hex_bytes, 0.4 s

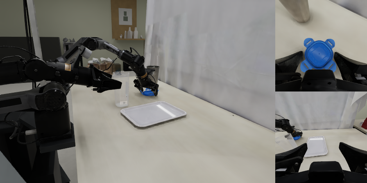R -85 131 552, 87 25 42, 42 4 -91, 99. L 68 306 988, 30 85 43, 79 3 -61, 98. Camera 323, 0 29 96, 100 0 0

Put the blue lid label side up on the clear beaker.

800800800800800800000801805801800800800011
